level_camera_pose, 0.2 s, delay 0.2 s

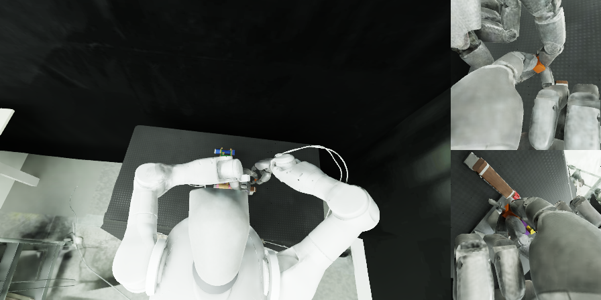R 174 1042 329, -23 88 -41, 18 -38 -91, 9, tips -38 -88 191, -36 -102 191, -21 -77 97, -3 -80 91, 17 -87 79. L 177 1043 332, 95 30 8, -23 84 -48, 9, tips -40 91 189, -39 107 190, -20 80 100, 0 82 92, 19 85 84. Camera 1242, 2 90 43, 100 -2 0
R544761332477588459518462409009t500500500i500500500m500500500r500500500l500500500 L544761333595530508477584452009t500500500i500500500m500500500r500500500l500500500

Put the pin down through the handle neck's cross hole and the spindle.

R544760332477588459518462409032t495510505i497490504 L544761333595530508477584452000
